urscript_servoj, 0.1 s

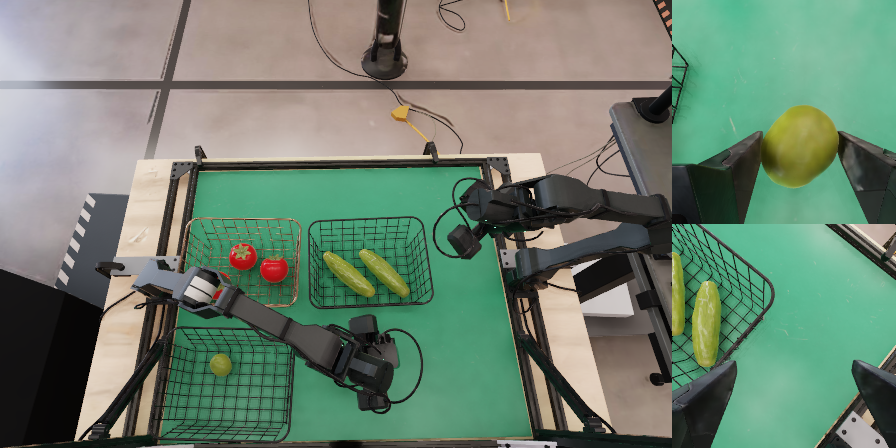R joints -4 59 67 -79 19 41, 69 -273 223, 35 30 -89, 66 -75 1, 79. L joints -25 138 118 -40 -17 -25, -198 -89 75, 7 -57 -82, -100 -10 -2, 50. Camera -309 12 1033, 43 0 -90, -2 -100 -1
servoj([-0.0752, 1.0238, 1.1694, -1.3805, 0.3341, 0.7162]) # right
rq_move(3) # right
servoj([-0.4346, 2.4117, 2.0537, -0.6994, -0.3016, -0.4383]) # left
rq_move(96) # left

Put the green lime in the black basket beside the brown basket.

rq_move(0) # right
servoj([-0.4585, 2.3709, 2.0539, -0.7564, -0.3191, -0.4935]) # left
rq_move(184) # left
